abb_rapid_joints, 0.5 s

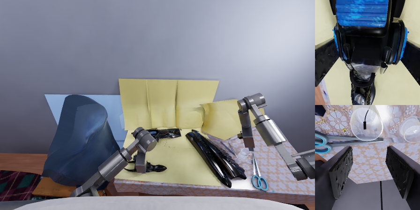R joints 151 -67 -123 -57 14 120 -67, 516 -550 118, -17 -44 -88, 93 -36 1, 40. L joints -107 -112 135 -76 3 104 -137, 441 88 25, 0 0 -100, 100 -2 0, 69. Torso joints 314. Base. Camera 57 0 841, 76 1 -65, 0 -100 -1
T_ROB_R: MoveAbsJ [150.8,-66.7,-122.7,-56.9,14.3,119.6,-67.4], vmax, fine, tool0;
T_ROB_R: g_MoveTo 39.7;
T_ROB_L: MoveAbsJ [-106.9,-112.3,134.7,-76.0,2.9,103.6,-136.9], vmax, fine, tool0;
T_ROB_L: g_MoveTo 69.5;
Set_torso [314.0];
Set_base [0.0,0.0,0.0];

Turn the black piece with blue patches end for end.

T_ROB_R: g_MoveTo 39.9;
T_ROB_L: MoveAbsJ [-108.2,-109.9,138.2,-75.6,-1.2,102.4,-140.2], vmax, fine, tool0;
T_ROB_L: g_MoveTo 94.0;
